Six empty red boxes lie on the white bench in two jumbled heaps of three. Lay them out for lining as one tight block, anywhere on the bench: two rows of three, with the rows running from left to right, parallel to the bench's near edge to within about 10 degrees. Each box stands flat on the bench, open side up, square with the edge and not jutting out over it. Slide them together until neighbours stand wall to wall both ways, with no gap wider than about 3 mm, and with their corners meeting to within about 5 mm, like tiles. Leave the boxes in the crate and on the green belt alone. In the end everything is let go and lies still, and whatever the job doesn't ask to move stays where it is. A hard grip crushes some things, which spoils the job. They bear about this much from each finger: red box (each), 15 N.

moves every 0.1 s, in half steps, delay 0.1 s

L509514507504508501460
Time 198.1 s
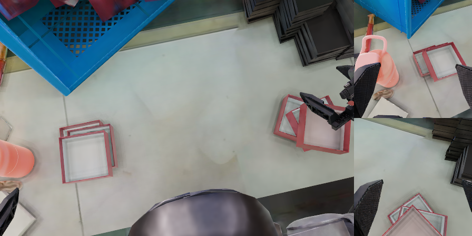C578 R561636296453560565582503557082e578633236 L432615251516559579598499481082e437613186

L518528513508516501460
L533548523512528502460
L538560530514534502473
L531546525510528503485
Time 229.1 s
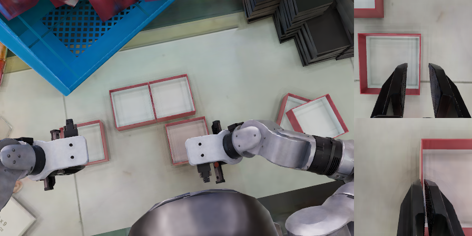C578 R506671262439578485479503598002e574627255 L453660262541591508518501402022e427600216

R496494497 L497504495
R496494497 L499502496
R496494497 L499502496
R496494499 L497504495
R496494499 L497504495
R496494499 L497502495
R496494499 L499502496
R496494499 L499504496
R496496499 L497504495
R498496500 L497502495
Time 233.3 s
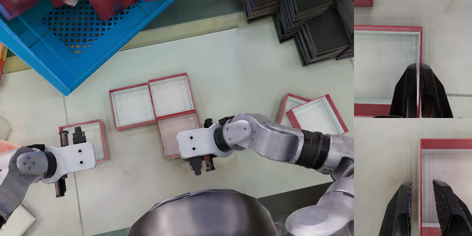C578 R501672266437576486478501598021e571628257 L453672262541590513519506402003e427605218

R502454500 L497466493496500499500
R519428507501498496500 L503448494490500499500
R538418514501496494500 L510438498488498496500
R560440521501496490500 L521452493488496496500
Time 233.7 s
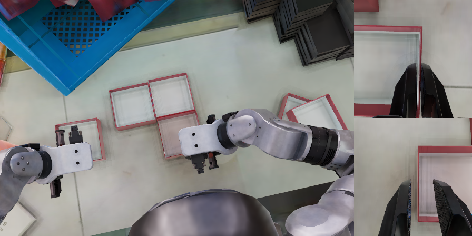C578 R505663267440579486477500597021e573624258 L453664262540591511517504402003e427601217

R567466524502494488500 L530468490490496497500
R570480529504494488500 L536480489492496499500
R572486531503494490500 L538488490494496499500
R574486533506494489500 L540494490
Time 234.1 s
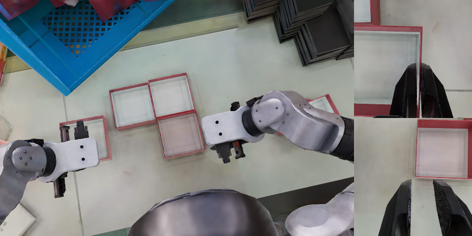C578 R518658271447583484474503597021e579614257 L459659261541591508518500402003e427600217

R574486535506494489500 L542500490
R574486535506494489500 L544502490
R575488538506494489500 L542502490
R575486538508494487500 L542502488
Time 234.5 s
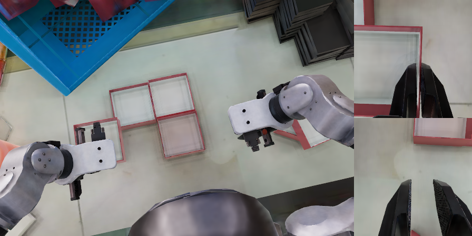C578 R531657276454587483471503596021e583607253 L467658260541591508518500402003e427602219

R577486538508494487500 L542502488e501534522
R581486539508494487500e506484487 L542504488e502538527
R581488539508494487500 L540504492
R583486541508494485500 L533512493
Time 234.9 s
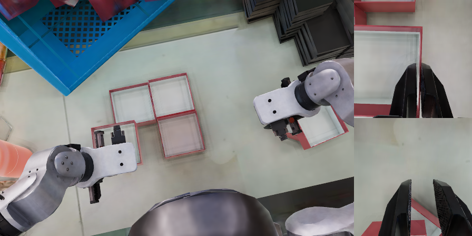C578 R544656281462591484467503594021e584604251 L475658259542591508518500402003e428607224

R579484540510494485500 L530520490
R574486535508496487500 L524524487496496501500
R556486529507498491500 L516520488495496503500
R547488525507500493500 L509526491
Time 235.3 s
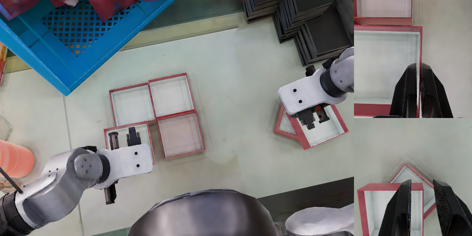C578 R556655286470594485463503593021e584603250 L480661258541591509519500402003e429612228

R537490520507498493500 L503532492
R534490519507498495500e497486506 L501532494
R530488517505500495500e497484506 L498528498
R527492510 L500524498
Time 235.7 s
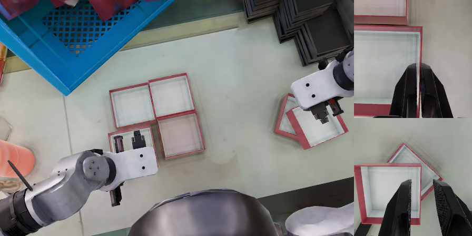C578 R561653289474596488461501592021e584603251 L481665257541591507520499402003e429615229

R519496505 L500518498
R517494509502502498500 L503516496
R515492510 L501516496
R517492511504500499500 L501518496
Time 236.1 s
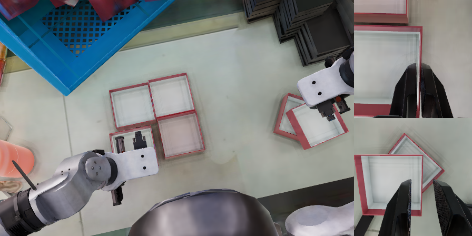C578 R563654290475596487461502592021e584602252 L481667258541591507520499402003e430616229

R519492509 L501518496
R517492509505500497500e497486504 L501516496
R511492508e497486504 L501512496e500496500
R507494505 L501508496
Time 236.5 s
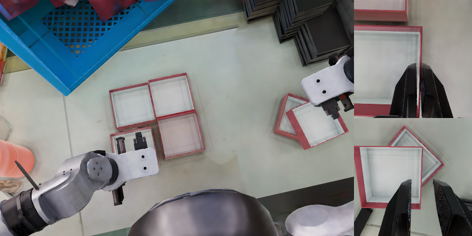C578 R565653291477597488460502592021e583602252 L481669258540591508520500402003e430616229

R506498501 L501506492
R505494505 L501506490
R503494505 L501504492
R503492505 L501504492
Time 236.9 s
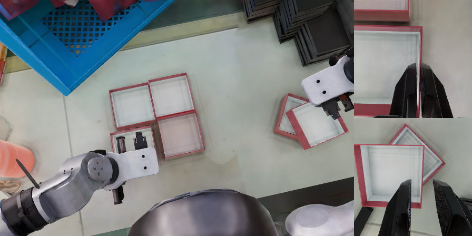C578 R565654291477597487460503592021e583601252 L481670258540591508520500402003e430616229

R503492505 L501504492
R505492505 L501504492
R505492505 L501504492
R505492505 L501504492
R505494505 L501504492
R505494505 L501504492
R505492505 L501504494
R505492505 L501504494
R503494505 L501502496
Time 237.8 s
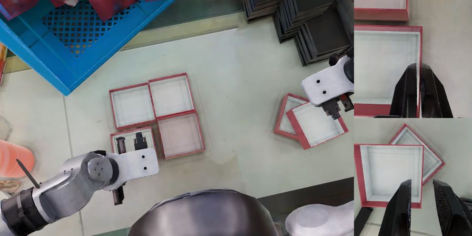C578 R565654291477597488460502592021e583601252 L481670258540591508520499402003e430616229

R503494505
R503494505
R505492505
R505492505
R505492505
R503494505
R503494505
R503492505
R505492505
R505492505
R505510505 L501502508500500498500
R503528507 L501504518503500496500
R505542507504504503500 L503506523
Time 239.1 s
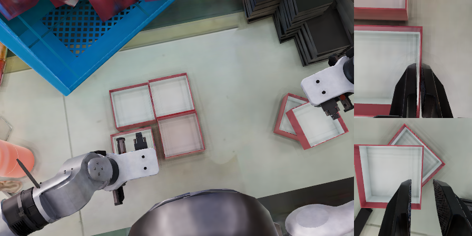C578 R565656291476596488460502592021e583602253 L481671258542591507521498402003e430617230

R507546505 L504504527
R510538503 L505502523504498501500
R510528503 L505502519
R510514503502504498483 L504502513
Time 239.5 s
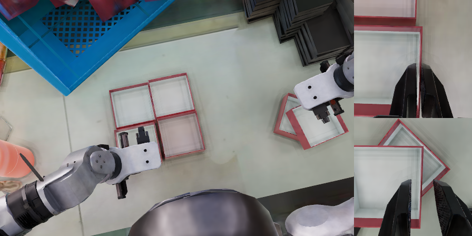C578 R565663291475596489461501592021e583606253 L483671261543590507521498402003e431618231

R510504503500504498483 L506500511
R508500503500504498493 L503500509
R508498503 L501500506
R508498503496504497500 L499500506
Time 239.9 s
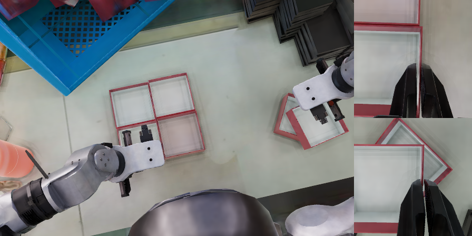C578 R565664291475596489461501592002e582607254 L484672261543590508521499402003e432619233

R506498503492502497500 L499500506
R508498503491502495500e491496517 L497500506502500500520
R508498503491504495500e489494517 L497498506502500500520
R506476499498504500500 L499498504502500500512
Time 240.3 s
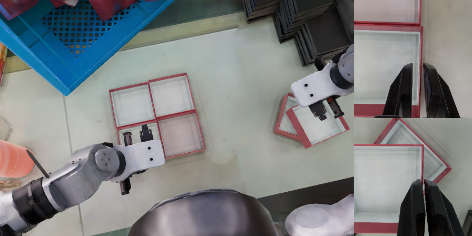C578 R565664292478596484460506591002e582606255 L484672262543590508521499402021e432619233

R506454499508506503500 L497498504
R474454512511506506500 L497482504
R442468526509508505500 L497466504
R434478533507508505500 L497460504
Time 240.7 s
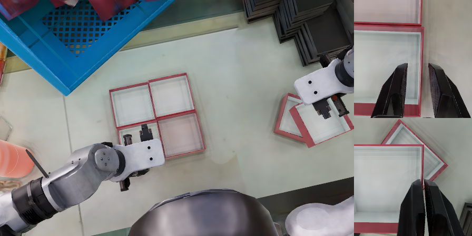C578 R561659293477596487462503593002e581604256 L484670262542590509521499402022e432618233

R438486535506510503500 L491454503
R438494537504512501500 L488448502
R434496539502512498500 L485442504
R436500537501512496500 L471456504
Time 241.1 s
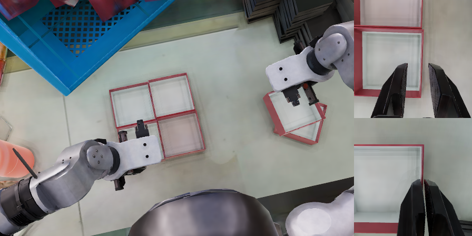C578 R548658299474596490466501594002e577606261 L482661262542590509521500402022e430613232

R438500537501514496500 L454470507
R440500537502514498500e455500542 L448476510
R439500539502514498500e452496539 L447480516
R437500539500514498500 L445482518
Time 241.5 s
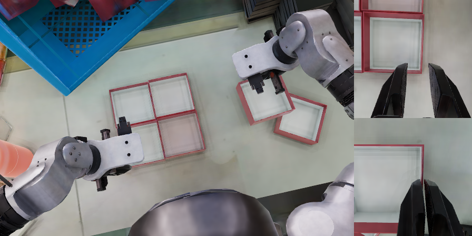C578 R535658305475597492470501595002e569609269 L474657262542590507522497402022e428607226

R436504537500514500500 L445482518
R439508539502514498500 L439482517
R443512540502512498500 L441482515
R452510539502512498500 L445484516
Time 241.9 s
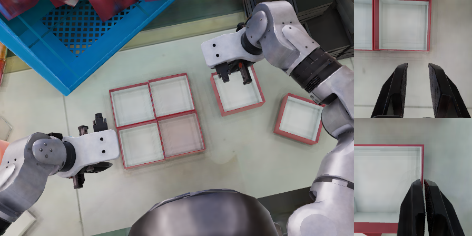C578 R521661309475596490474503596002e558610275 L465655263543590507521497402022e427602220

R473504532504510501500 L459488514
R487514522504506501500 L462490512
R496520516 L464490511
R496522512 L464490511
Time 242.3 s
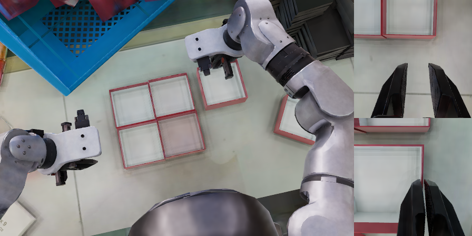C578 R517665312475596492477502597002e551612277 L459654264544589507520498402022e427600218

R501520508 L468490509
R501516508 L471490508
R501510508 L477492507
R501508506 L479494507
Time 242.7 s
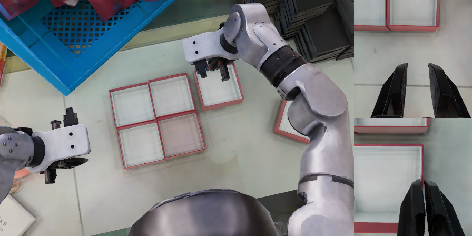C578 R516668313475597492478502597002e549614277 L456653265544589507520498402022e427599218

R503508507 L481494507
R501510506 L479492507
R501510506 L479492507
R503508505 L479492507
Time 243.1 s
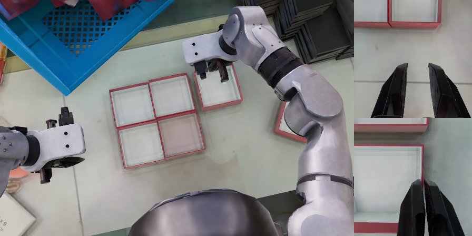C578 R516670313475597492478502597002e548615277 L454653265544589507520498402022e427599217

R503504505 L483494507
R501500504 L487494506
R501498506 L489496504
R501498504 L491496505
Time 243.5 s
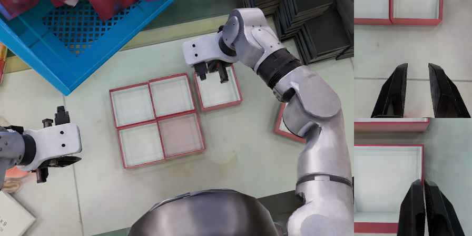C578 R516671313475597492478502598002e548616276 L453652265544589507520498402022e427599217

R501496504 L489496506
R503496507 L491494507
R503496507 L491494507
R503496507 L491494505
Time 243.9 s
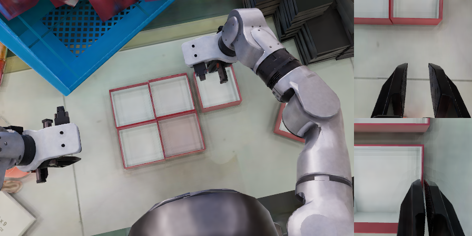C578 R516672313475597492478502598002e548616276 L453652265544589507520498402022e427599217

R501496504 L491494505
R501496504 L491494505
R501494504 L491496507
R503496505 L491496507
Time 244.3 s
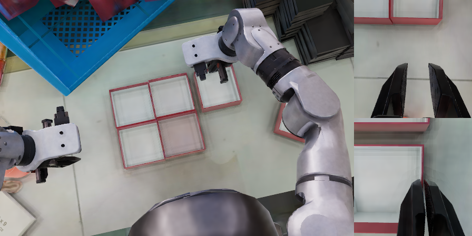C578 R516672313475597492478502597002e548616276 L453652265544589507520498402022e427599217

R503496505 L493496505
R503496507 L493496505
R505496507 L493496505
R505496507 L491496505
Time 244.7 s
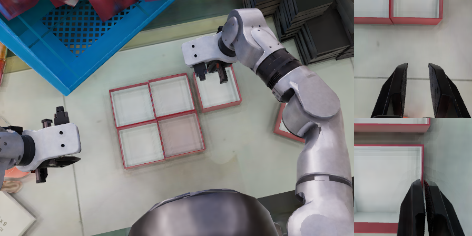C578 R516672313475597492478502597002e548616276 L453652265544589507520498402022e427599217

R501494504 L493496505
R501496506 L493494505
R503496505 L493494505
R503496507 L491496505
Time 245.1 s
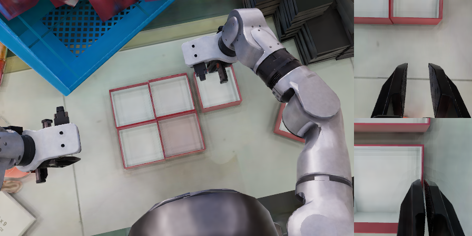C578 R516672313475597492478502598002e548616276 L453652265544589507520498402022e427599217

R501494506 L491494507
R503496507 L491494507
R501494504 L493494505
R501494504 L493494507
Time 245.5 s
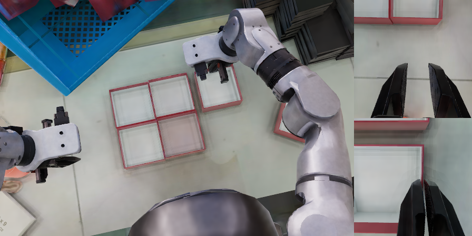C578 R516672313475597492478502598002e548616276 L453652265544589507520498402022e427599217

R501494504 L493494507
R503496507 L491494507
R503496507 L493494507
R503496507 L493494505
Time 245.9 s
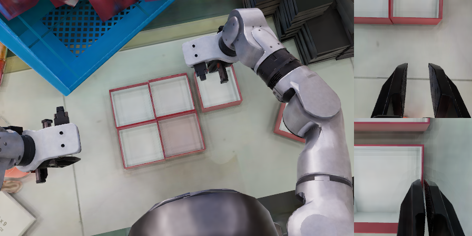C578 R517672313475597493478502598002e548616276 L453652265544589507520498402022e427599217

R499496504 L493494507
R499496504 L493494507
R491498503 L491494507
R484502500 L493494507
R482504499502502502500 L493494507
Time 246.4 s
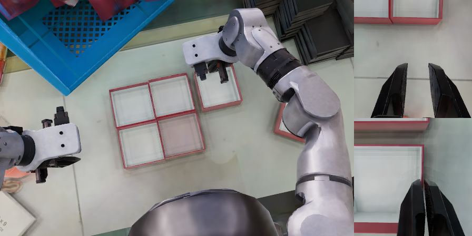C578 R515672312475597492478502597002e548616276 L453652265544589507520498402022e427599217

R484504502 L493494507
R486502502 L493494507
R488502500 L493494507
R493500503 L493494507
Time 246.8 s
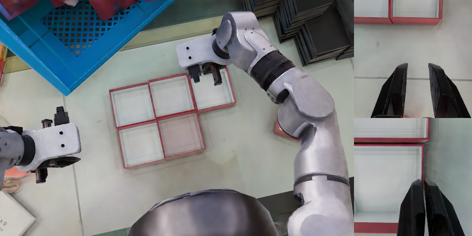C578 R513673312475596493478502598002e546616276 L453652265544589507520498402022e427599217

R491500503 L493494507
R493498503 L493496505
R493498503 L493498503
R494498501502500502519 L496498501
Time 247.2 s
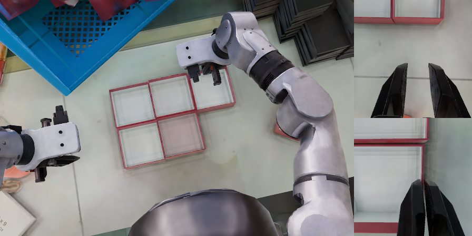C578 R513673312475596493479502598002e546616276 L452652265544590508520499402022e427599217

R493498503502500502519 L496498501
R496498501500500502512
hold
R498498502
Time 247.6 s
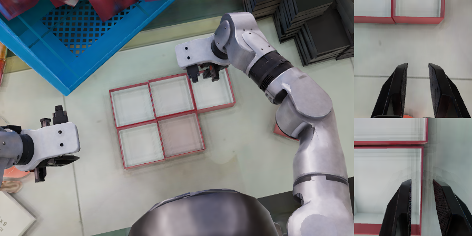C578 R513673312475596493479501598021e546617276 L452652266543590508520499402022e427599217

R496496501
R495496503
R498496502
R499496504
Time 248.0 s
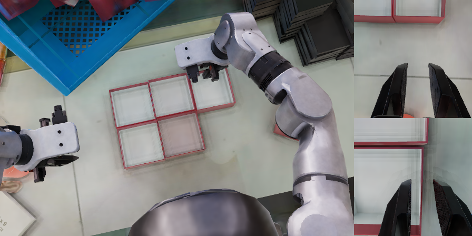C578 R513673312474596493479502598021e546616276 L452652266543590509521499402022e427599217

R497472504
R499450504
R503430494501508504500
R506420485500516510500
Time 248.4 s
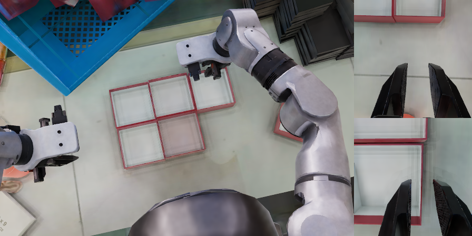C578 R514668312475597494480501598021e550615276 L452652266543590509521499402022e427599217

R510440471500524516500
R510462463499530520500
R514482460501534520500
R519482466503538521500
